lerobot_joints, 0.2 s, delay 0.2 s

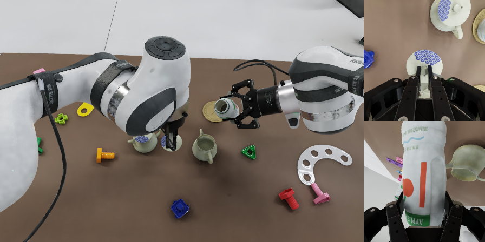R joints 0 7 13 -124 73 131 32, 565 -117 166, 16 80 -58, -89 -14 -43, 65. L joints -43 10 1 -110 0 119 -132, 468 39 148, 0 0 -100, 100 6 0, 13. Camera 167 0 762, 51 2 -86, 4 -100 0
{"right_j1.pos": 0.3, "right_j2.pos": 7.4, "right_j3.pos": 12.8, "right_j4.pos": -124.0, "right_j5.pos": 72.5, "right_j6.pos": 130.7, "right_j7.pos": 32.1, "right_grip.pos": 74, "left_j1.pos": -43.0, "left_j2.pos": 9.6, "left_j3.pos": 0.7, "left_j4.pos": -109.9, "left_j5.pos": 0.0, "left_j6.pos": 119.1, "left_j7.pos": -132.3, "left_grip.pos": 15}

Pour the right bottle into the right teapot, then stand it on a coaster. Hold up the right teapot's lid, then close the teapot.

{"right_j1.pos": 0.3, "right_j2.pos": 8.0, "right_j3.pos": 12.8, "right_j4.pos": -123.2, "right_j5.pos": 72.6, "right_j6.pos": 130.5, "right_j7.pos": 32.1, "right_grip.pos": 28, "left_j1.pos": -43.0, "left_j2.pos": 10.2, "left_j3.pos": 0.7, "left_j4.pos": -109.1, "left_j5.pos": -0.1, "left_j6.pos": 118.9, "left_j7.pos": -132.3, "left_grip.pos": 0}
